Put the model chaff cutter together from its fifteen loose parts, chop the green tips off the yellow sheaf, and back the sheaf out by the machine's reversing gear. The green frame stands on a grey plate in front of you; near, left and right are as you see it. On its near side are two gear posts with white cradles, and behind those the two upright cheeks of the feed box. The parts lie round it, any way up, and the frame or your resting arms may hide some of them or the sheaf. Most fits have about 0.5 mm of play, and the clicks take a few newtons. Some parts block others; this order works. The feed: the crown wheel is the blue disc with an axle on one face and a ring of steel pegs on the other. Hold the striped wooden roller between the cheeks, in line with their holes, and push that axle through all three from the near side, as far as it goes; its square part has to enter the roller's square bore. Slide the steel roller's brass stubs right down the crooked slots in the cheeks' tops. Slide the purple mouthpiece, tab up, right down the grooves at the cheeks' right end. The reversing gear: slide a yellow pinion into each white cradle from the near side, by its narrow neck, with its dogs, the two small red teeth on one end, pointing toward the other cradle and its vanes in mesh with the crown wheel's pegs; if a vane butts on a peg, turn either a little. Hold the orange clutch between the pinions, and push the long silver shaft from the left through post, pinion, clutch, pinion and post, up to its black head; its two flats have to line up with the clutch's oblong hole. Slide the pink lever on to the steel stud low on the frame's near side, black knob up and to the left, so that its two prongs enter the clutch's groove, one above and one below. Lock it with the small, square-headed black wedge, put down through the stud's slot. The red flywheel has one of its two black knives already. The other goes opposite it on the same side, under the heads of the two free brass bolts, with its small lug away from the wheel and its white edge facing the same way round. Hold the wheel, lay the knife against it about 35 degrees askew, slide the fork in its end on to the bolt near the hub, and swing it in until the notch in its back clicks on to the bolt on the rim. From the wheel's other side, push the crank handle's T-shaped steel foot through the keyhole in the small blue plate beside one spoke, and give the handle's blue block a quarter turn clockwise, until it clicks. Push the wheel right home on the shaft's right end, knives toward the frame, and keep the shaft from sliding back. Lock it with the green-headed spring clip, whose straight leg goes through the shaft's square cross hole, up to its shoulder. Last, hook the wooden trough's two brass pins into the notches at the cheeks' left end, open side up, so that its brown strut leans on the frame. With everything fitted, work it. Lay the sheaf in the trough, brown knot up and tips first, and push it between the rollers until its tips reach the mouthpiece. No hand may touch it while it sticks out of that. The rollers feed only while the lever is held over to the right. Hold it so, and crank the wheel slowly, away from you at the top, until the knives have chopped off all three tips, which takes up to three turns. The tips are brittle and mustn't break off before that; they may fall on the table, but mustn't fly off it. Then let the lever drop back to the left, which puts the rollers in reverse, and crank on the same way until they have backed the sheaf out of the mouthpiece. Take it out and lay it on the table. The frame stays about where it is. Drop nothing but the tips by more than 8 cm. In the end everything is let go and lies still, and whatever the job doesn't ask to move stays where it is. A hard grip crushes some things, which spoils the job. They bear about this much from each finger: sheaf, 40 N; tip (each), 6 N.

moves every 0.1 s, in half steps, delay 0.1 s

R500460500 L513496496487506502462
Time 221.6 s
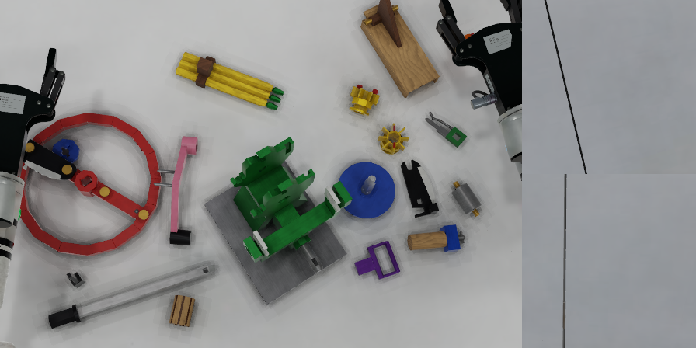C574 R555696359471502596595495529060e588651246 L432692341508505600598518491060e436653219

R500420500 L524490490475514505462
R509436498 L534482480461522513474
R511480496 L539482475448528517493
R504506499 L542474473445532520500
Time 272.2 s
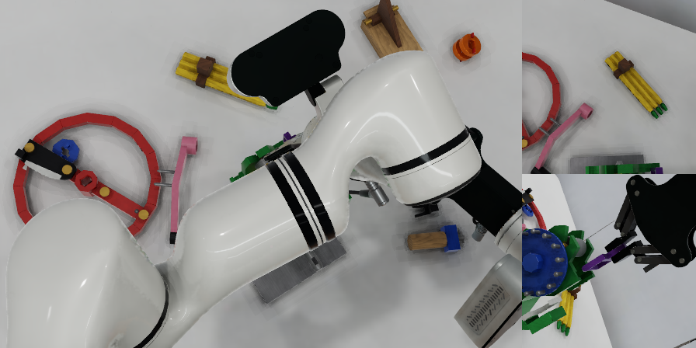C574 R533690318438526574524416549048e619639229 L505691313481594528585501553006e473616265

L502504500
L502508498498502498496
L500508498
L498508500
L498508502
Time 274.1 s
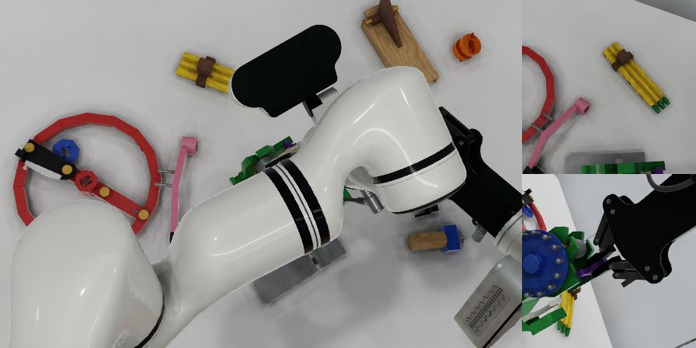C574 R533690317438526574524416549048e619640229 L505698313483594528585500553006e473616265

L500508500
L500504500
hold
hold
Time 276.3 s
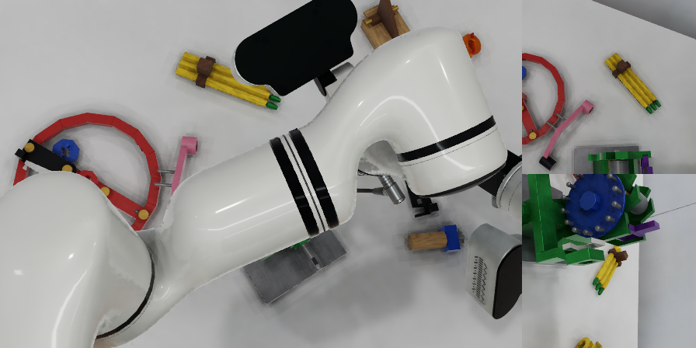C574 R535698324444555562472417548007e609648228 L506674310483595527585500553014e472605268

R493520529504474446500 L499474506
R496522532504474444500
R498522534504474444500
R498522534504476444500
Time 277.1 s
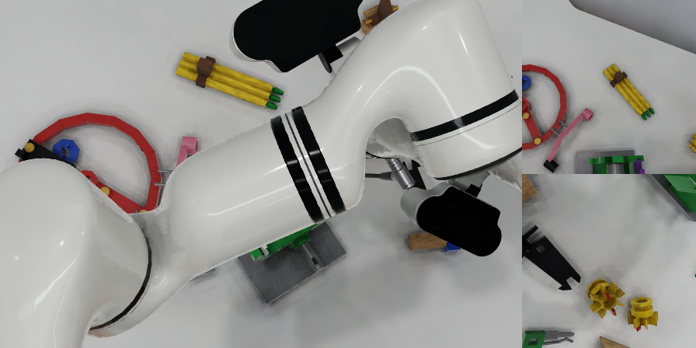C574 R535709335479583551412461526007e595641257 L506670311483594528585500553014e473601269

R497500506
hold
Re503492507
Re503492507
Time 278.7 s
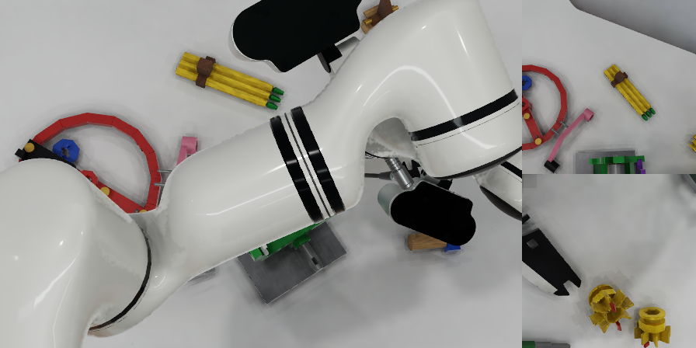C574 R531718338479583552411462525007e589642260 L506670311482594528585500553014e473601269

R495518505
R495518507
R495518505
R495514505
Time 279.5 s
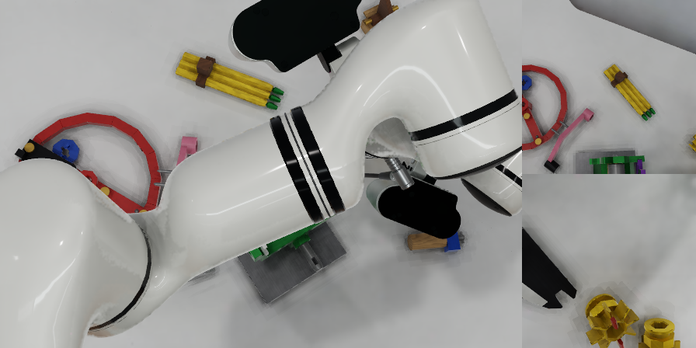C574 R529724340479583552411462525007e584642262 L506670311482594528585500553014e473601269

R501504506500500498493
R504502503500500498493
hold
hold
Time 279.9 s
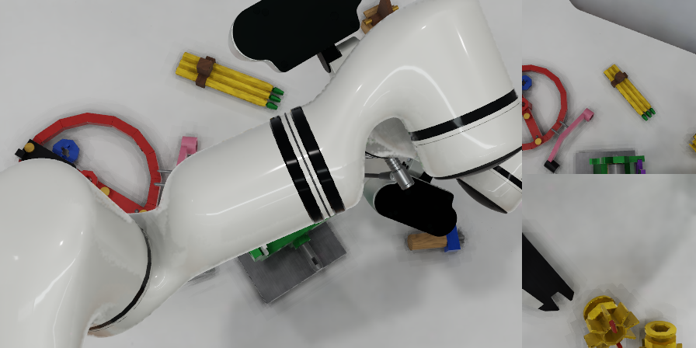C574 R530724341480583552410463524001e584641263 L506670311482594528585500553014e473601269

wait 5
R500474500502498498499
R500448502504496499499
R495444515524482490499
R496456522544468482499
R490470512548462480499
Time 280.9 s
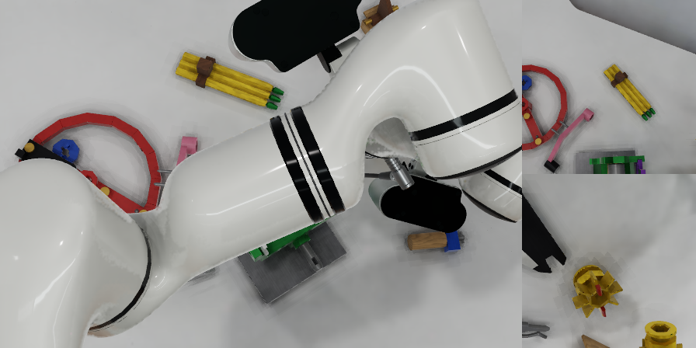C574 R528715344478575563406468506001e588642260 L506670311482594528585500553014e473601269

R490474510548462482499
R487472494550464483499
R486468475550464483499
R484466456548464482499e525538411
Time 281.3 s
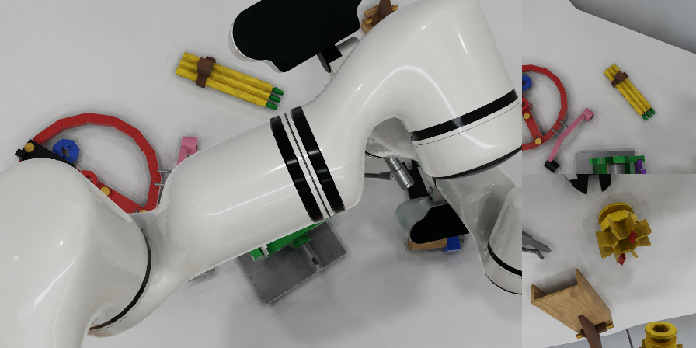C574 R525707344467551580406487469001e593648248 L506670311482594528585500553014e473601269

R487462449548466482499e513538397
R487458441548464480499
R486460432548464480499
R482452419558460474499e564470508
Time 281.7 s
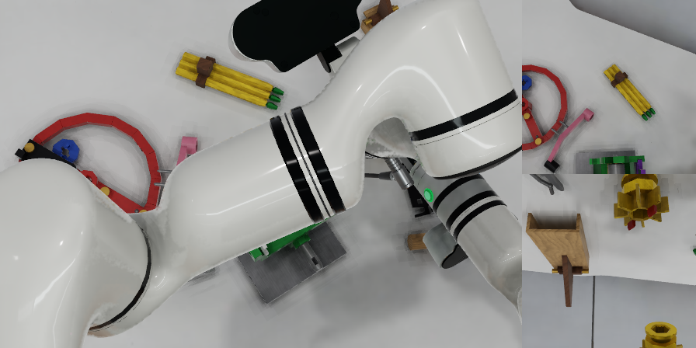C574 R522698335453528584414509449001e598653234 L506670311482594528585500553014e473601269

R485438414567454470499e570458529
R495434426564460475499
R496438434557466480499
R489442427555466480499
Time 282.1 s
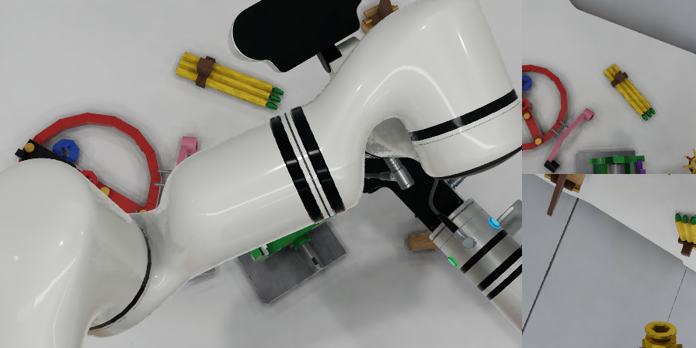C574 R518686317431503573437548439001e607647237 L506670311482594528585500553014e473601269

R489440427555466480499
R489444425555466480499
R489448425555466478499
R489458425555470476499
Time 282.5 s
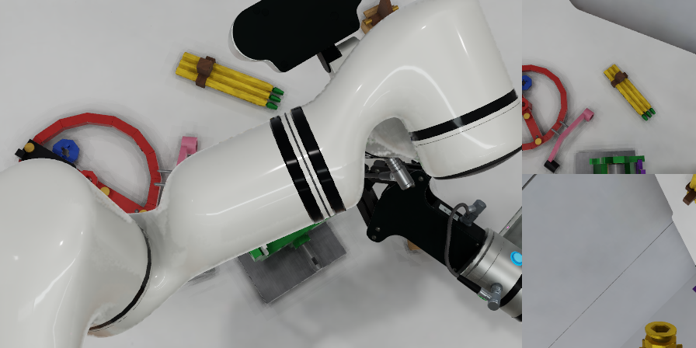C574 R515675300415490552462579452001e612642239 L506670311482594528585500553014e473601269

R489464425555472476499
R490494433552484469499
R494520442551496465499e524496458
R503570472530520469499e498534420 L512506488494498491500
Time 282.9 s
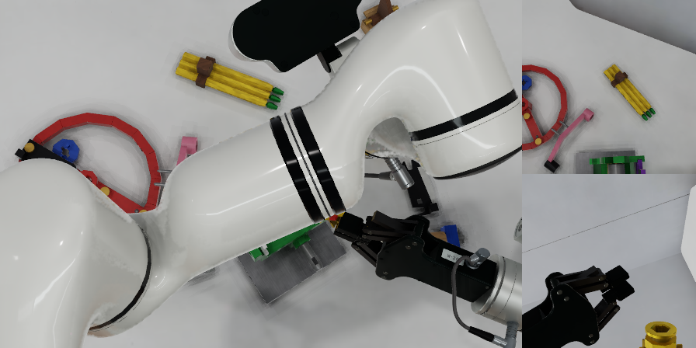C574 R512673286407493536487598486001e615640236 L506670311482594528585500553014e472602269

R511606506513542476499 L524512478488496479500
R511622518501550484499 L543522465478492465500
R511618526500552490499 L553528455471488456500
R506594521497542493499 L558530452468488451500
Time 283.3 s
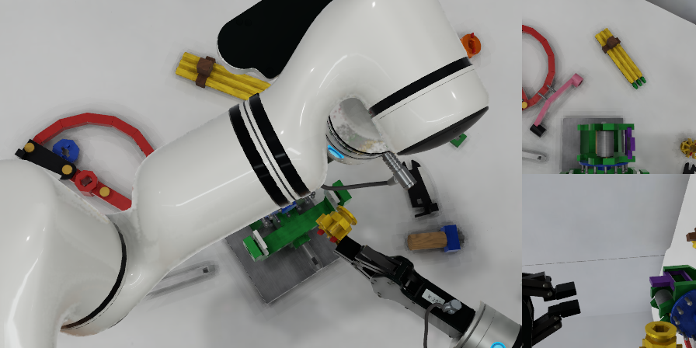C574 R516697290423503564501600497001e607650221 L514674304503599513581490558014e467606269

R499568514497532495499 L556532451468488451500
R498532510500518498499 L556532451470486452500
R498510502500506502499 L558532450468486451500
R502496502e502500511 L546526458474490463500
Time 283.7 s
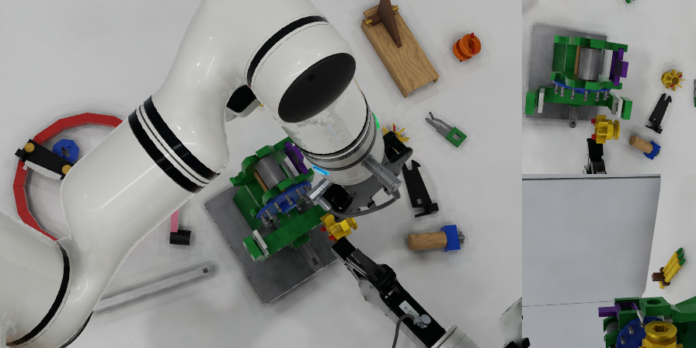C574 R515706291433505574503600496001e595656215 L526680294537593494570477568014e458617267

Re506498511 L534520468481492472500
R501496504 L519510483491496484500
R500496502 L507504495495498495500
L504498501
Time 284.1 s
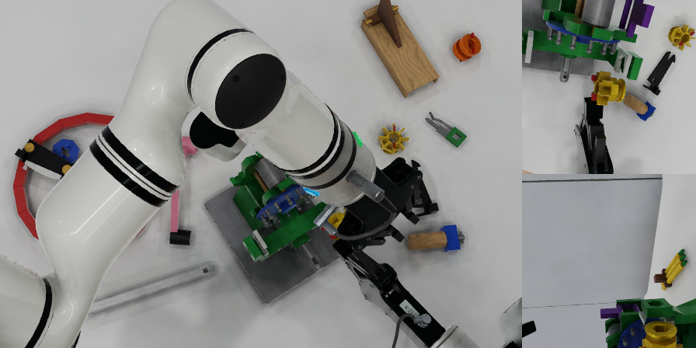C574 R516706291433505574502600496001e595656216 L530683290548587487564476573014e455624264

L504496499
L504498499
L504498499
hold
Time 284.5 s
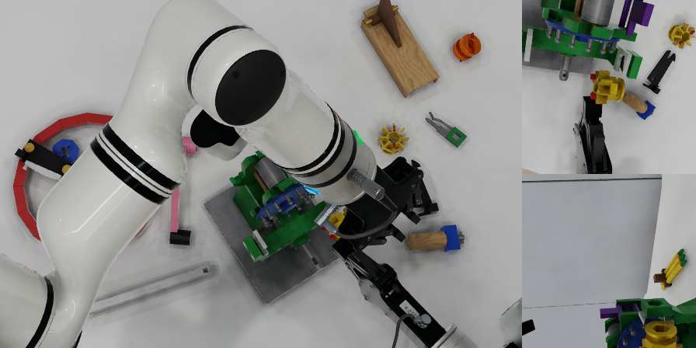C574 R516706291433505574502600496001e595656216 L530683290548587487564476573014e455624264

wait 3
R499500506498500500499
R496502509496498499499
R496502509
R496500509
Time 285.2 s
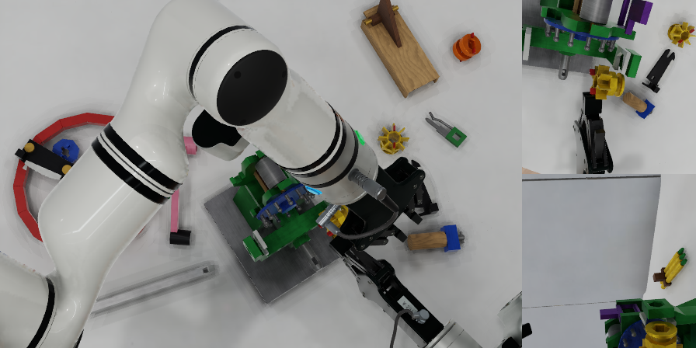C574 R515706293432506573503600494001e595656217 L530683290548587487564475573014e456624264

R496500509
R496500509
R495502507
R495504507
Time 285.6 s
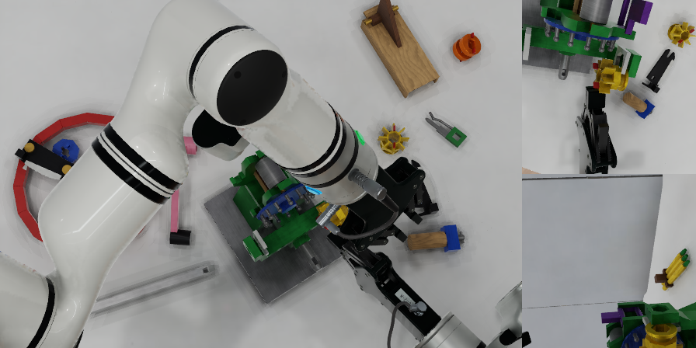C574 R514705294432506573503600495001e595656218 L530683290548587487564476573014e456624264

R497502506
hold
hold
hold
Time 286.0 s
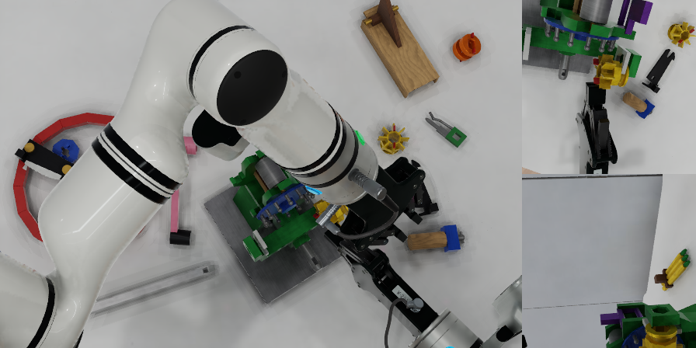C574 R514706295432506573503600494001e594656219 L530683290548587487564476573014e456624264

R499502504
R497502506
R495504507
R495504507
R495504507
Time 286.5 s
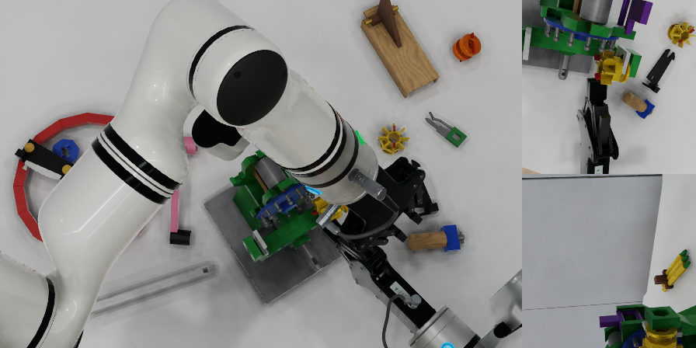C574 R513706296432506573503600494001e594656219 L530683290548587487564476573014e456624264

R495504507
R495504507
R497504508
R497502504
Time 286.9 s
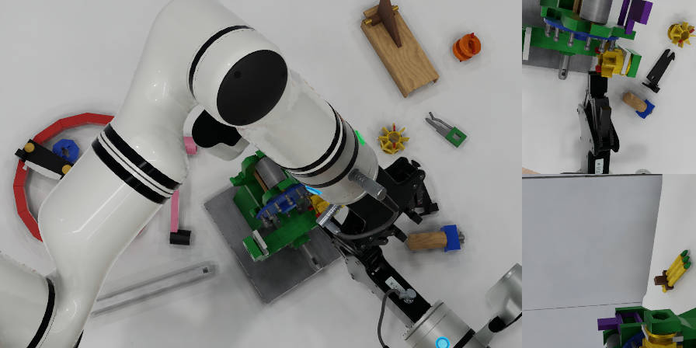C574 R512707298432506573503600494001e592657221 L530683290548587487564475573014e456624264

hold
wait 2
R500502500498500500514
R500502500498500500506
hold
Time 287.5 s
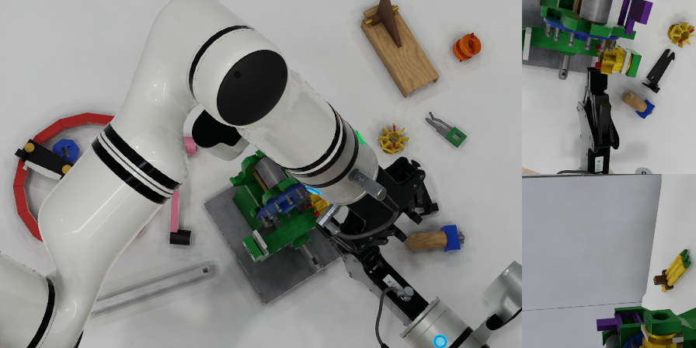C574 R512707298432506573503600494008e592657221 L530683290548587487564475573014e456624264

hold
hold
hold
hold
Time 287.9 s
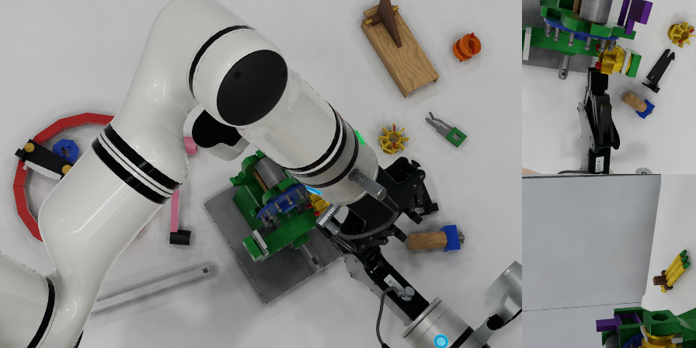C574 R512707298432507573503600494004e593657220 L530683290548587487564475573014e456623264

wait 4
R510498488 L500478500
R523498474 L500454500
R537482485486506510500 L498420502
R543464500470512521500 L497400504
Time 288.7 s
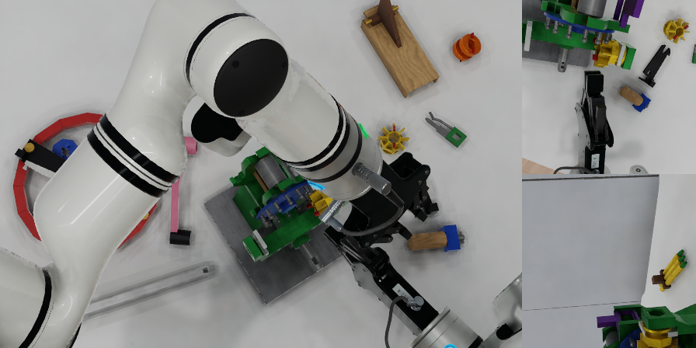C574 R516705295433508574500599489004e598655217 L531674290548586486563476574014e456619266

R546446515458516529500 L499412504
R549442523452516530500 L497434504
R546438525451516532500 L496468501
R545442522451516532500 L498490502
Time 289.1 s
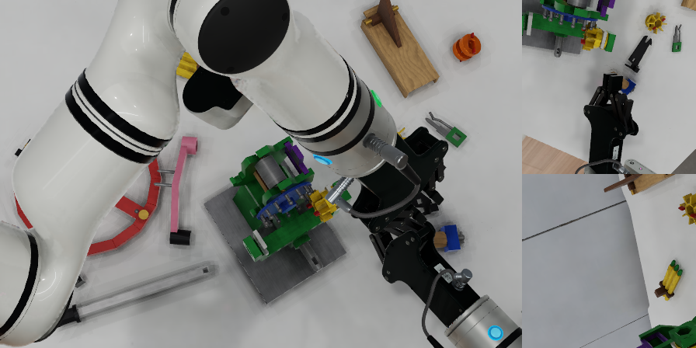C574 R525694300440519578474587459004e609648209 L531660290549586487564475573014e456612269

R543454522451518534500
R540466524451518534500
R538498523451516534500e487502471
R538518523451516536500
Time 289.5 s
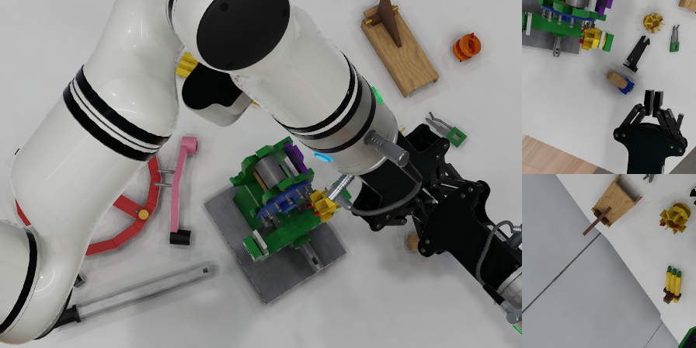C574 R535688306444533576449559437004e612645204 L531660290548586487564475573014e456611269

R538554525449516535500
R540580528451516532500
R538598527456514527500e504510556
R538604527461514523500e477524547
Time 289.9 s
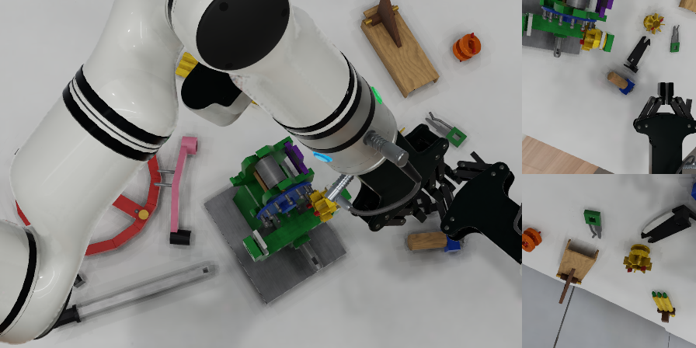C574 R544702311443545569431521430004e610647208 L531660290548587487564475573014e456611269

R523588518470512521500
R510566514478508518500
R499532506488502510500
R495510503
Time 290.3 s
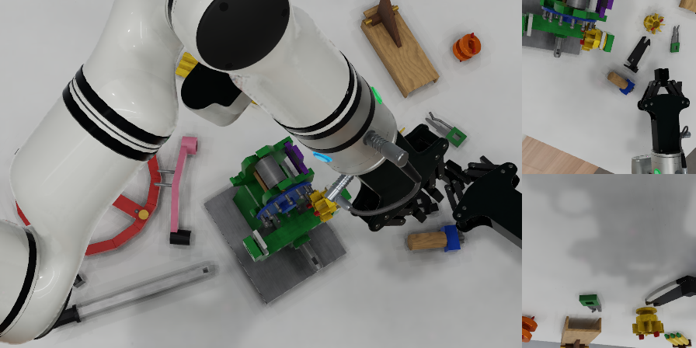C574 R548716314442549565426501433004e606651214 L531660290548587487564475573014e456611269

R496500501
hold
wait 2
R490516512
R480532521
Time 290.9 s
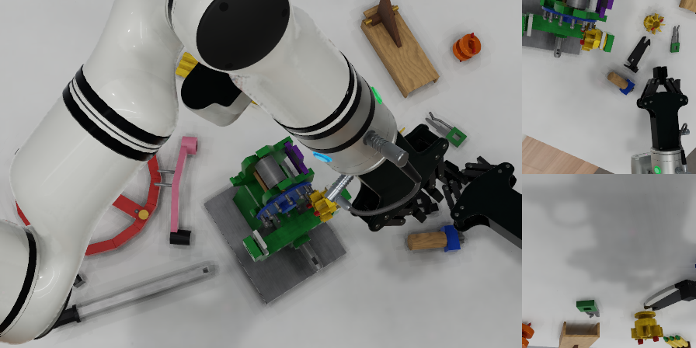C574 R548717315442550565426502433004e604652216 L531660290548587487564475573014e456611269

R469536523
R469532523
R474526520
R482516511
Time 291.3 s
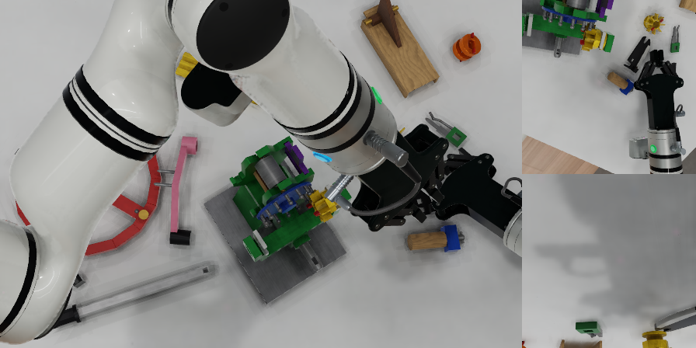C574 R543724320442550565426502433004e598655221 L531660290548587487564475573014e456611269

R484510509
R486510512
R484508511
R484508509
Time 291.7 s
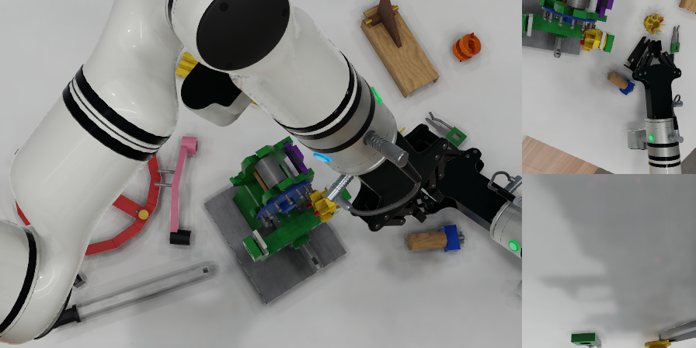C574 R541726322442550565426501433004e595656225 L531660290548587487564475573014e456611269

R488506508e501498516
R488506508e503496517
R496506511
R496506509
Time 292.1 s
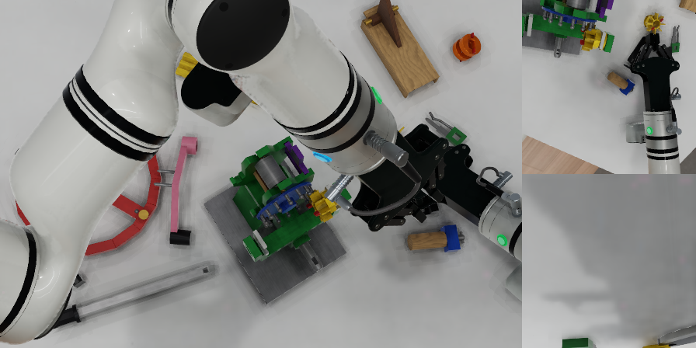C574 R539728324442550564426501433004e594655228 L531660290548587487564475573014e456611269

R493502503500500500496
R494500499
hold
hold
